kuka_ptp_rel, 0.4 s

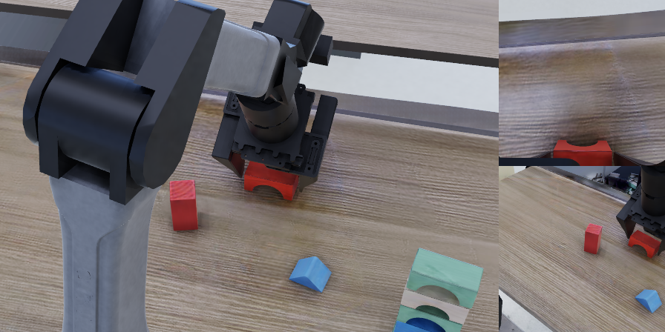R joints -14 106 62 -21 -4 -8, 365 -84 21, 43 -4 -90, -9 -100 0, 73. Camera -249 -186 764, 64 13 -76, 20 -98 0

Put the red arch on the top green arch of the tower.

PTP_REL {A1 -0.02, A2 0.17, A3 0.09, A4 0.05, A5 0.02, A6 0.05}
GRIP(48.3)
